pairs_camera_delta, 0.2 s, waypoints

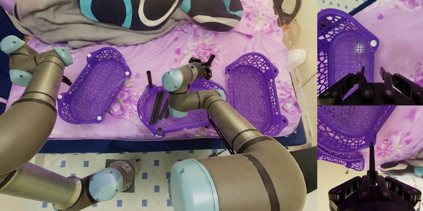R 240 -200 774, 63 -37 69, -65 -73 21, 19. L -528 -135 888, 12 32 94, -88 -40 25, 50. Camera 933, -1 -26 -96

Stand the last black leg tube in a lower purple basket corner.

R: position x=+0 y=+3 z=+10 rotation rx=+0.1 ry=+0.0 rz=+0.0 grip=-19 | L: position x=+0 y=+0 z=+0 grip=-1
